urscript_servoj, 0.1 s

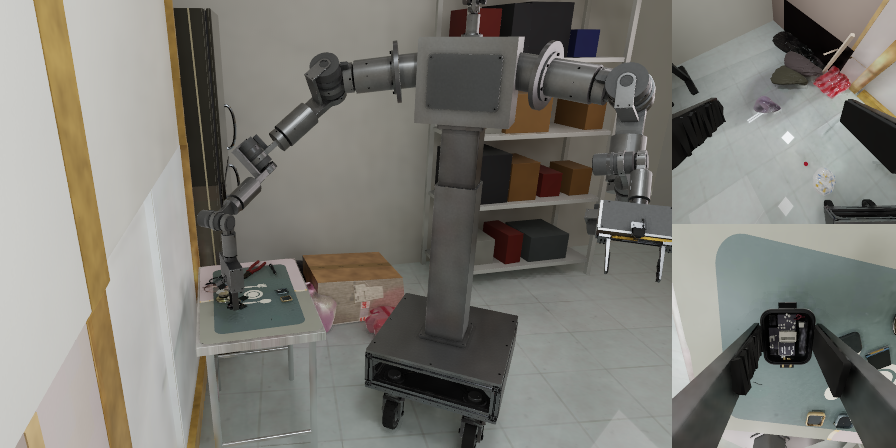R joints 131 -44 -128 -34 54 71 38, 577 -627 66, 0 0 -100, -66 -75 0, 39. L joints 70 75 -86 -114 5 92 -16, 621 521 438, 72 0 -69, -1 -100 -1, 96. Torso joints 193. Base. Camera 1842 352 930, -85 -40 -34, -42 91 0
servoj([2.2910, -0.7648, -2.2281, -0.5916, 0.9440, 1.2321, 0.6709]) # right
rq_move(151) # right
servoj([1.2175, 1.3072, -1.4927, -1.9867, 0.0884, 1.5994, -0.2797]) # left
rq_move(0) # left
set_torso([0.193])
set_base([0.000, 0.000, 0.0000])

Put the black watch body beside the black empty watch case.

servoj([2.2872, -0.7637, -2.2256, -0.5954, 0.9440, 1.2313, 0.6715]) # right
rq_move(167) # right
set_base([0.000, 0.000, -0.0003])
